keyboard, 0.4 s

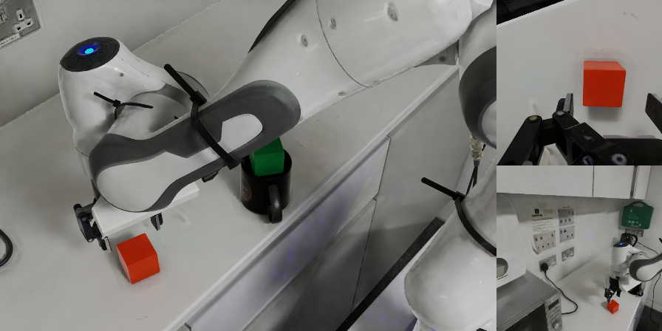R -176 752 580, 0 100 1, -85 1 -52, 76. Camera 839, 0 72 70, 100 0 0

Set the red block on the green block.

> d1 f1 x1
